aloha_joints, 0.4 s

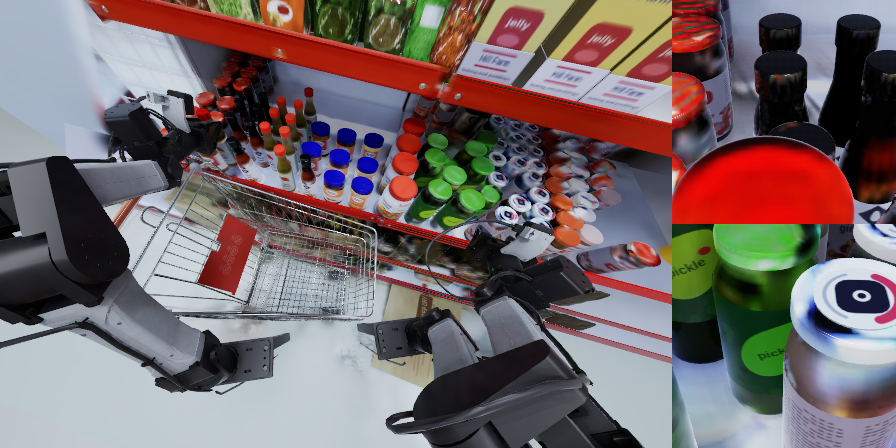R joints -64 57 10 24 -32 -13, 205 -449 124, 82 -48 -32, -50 -87 2, 72. L joints 13 117 75 30 35 7, 575 265 186, 91 -37 -19, -38 -93 0, 37. Camera 57 1 555, 44 -10 -89, -12 -99 6
[0.232, 2.048, 1.302, 0.515, 0.604, 0.129, 0.38, -1.119, 0.996, 0.180, 0.425, -0.561, -0.233, 0.73]

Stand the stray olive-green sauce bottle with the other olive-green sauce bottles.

[0.233, 2.058, 1.301, 0.540, 0.614, 0.128, 0.00, -0.800, 0.544, 0.227, -0.214, -0.522, -0.250, 0.74]
